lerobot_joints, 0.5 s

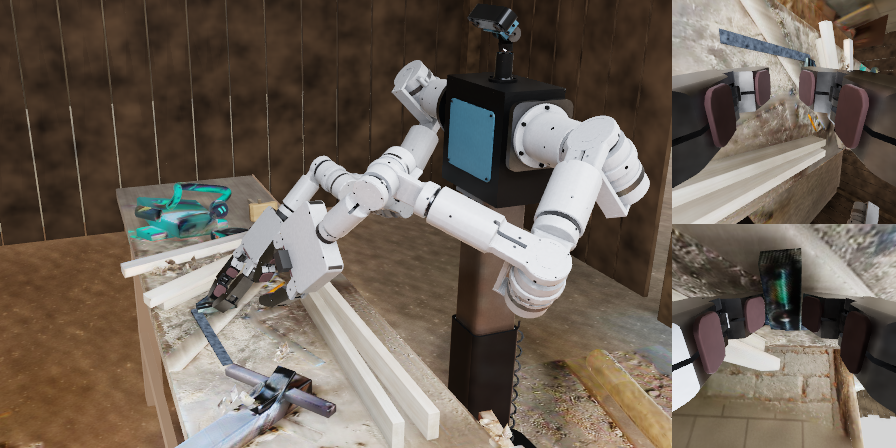R joints 136 -115 -106 -65 155 -79 24, 722 -144 18, 65 -3 -76, 3 100 -1, 38. L joints -141 -59 137 -96 -75 66 -55, 665 143 173, 28 -68 -68, 2 -71 71, 41. Camera 1034 1613 878, -32 -88 -34, -94 34 0
{"right_j1.pos": 135.6, "right_j2.pos": -115.3, "right_j3.pos": -105.6, "right_j4.pos": -64.5, "right_j5.pos": 155.0, "right_j6.pos": -79.0, "right_j7.pos": 23.7, "right_grip.pos": 37, "left_j1.pos": -141.1, "left_j2.pos": -58.5, "left_j3.pos": 137.2, "left_j4.pos": -96.2, "left_j5.pos": -74.8, "left_j6.pos": 65.7, "left_j7.pos": -55.2, "left_grip.pos": 40}

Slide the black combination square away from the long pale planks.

{"right_j1.pos": 136.3, "right_j2.pos": -115.4, "right_j3.pos": -105.6, "right_j4.pos": -63.6, "right_j5.pos": 155.4, "right_j6.pos": -78.4, "right_j7.pos": 24.0, "right_grip.pos": 37, "left_j1.pos": -141.1, "left_j2.pos": -58.5, "left_j3.pos": 137.2, "left_j4.pos": -96.2, "left_j5.pos": -74.8, "left_j6.pos": 65.7, "left_j7.pos": -55.2, "left_grip.pos": 40}
